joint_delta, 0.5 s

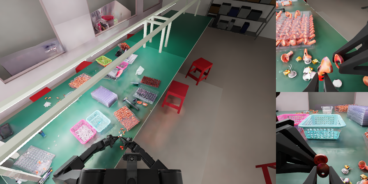R joints -9 8 45 -85 -12 12 -5, 372 120 61, 57 82 2, 82 -57 -2, 14. L joints 12 -47 -43 94 36 -22 4, 381 156 50, 55 -79 -27, -83 -56 -1, 6. Camera -76 -22 1215, 66 -1 -75, 1 -100 1

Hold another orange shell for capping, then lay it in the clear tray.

R490490501511500503494495 L501499499501501501497494
